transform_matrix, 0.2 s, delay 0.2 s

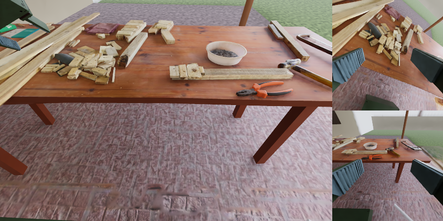R 260 -467 208, 94 2 -34, 2 -100 0, 86. L 539 369 200, 77 1 -63, 32 -87 38, 86. Base. Head 2 45. Camera 139 4 351, 70 3 -71, 4 -100 0
right matrix: 0.339 0.019 0.941 0.260 0.008 -1.000 0.017 -0.467 0.941 0.002 -0.339 0.208; gripper: 0.086
left matrix: 0.548 0.318 0.774 0.539 0.493 -0.870 0.009 0.369 0.676 0.376 -0.633 0.200; gripper: 0.086
base: 0.000 0.000 0.000
head: 0.035 0.786

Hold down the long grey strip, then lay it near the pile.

right matrix: 0.338 0.018 0.941 0.260 0.007 -1.000 0.017 -0.467 0.941 0.001 -0.338 0.208
base: 0.020 -0.003 0.000
